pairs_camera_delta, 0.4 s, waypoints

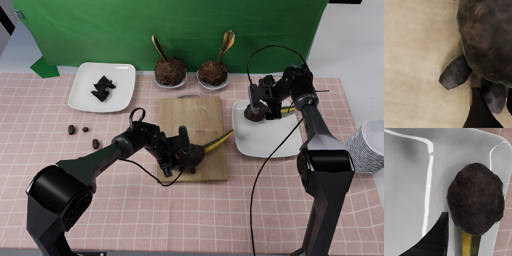R 243 -82 930, -17 22 96, -12 -97 20, 90. L -62 109 882, 27 44 86, 20 85 -49, 30. Camera 863, 2 -50 -87

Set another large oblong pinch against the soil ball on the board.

R: position x=+0 y=+0 z=+0 rotation rx=+0.1 ry=+0.0 rz=+0.0 grip=+1 | L: position x=-39 y=-32 z=-43 rotation rx=-3.4 ry=-13.4 rz=-18.6 grip=+1
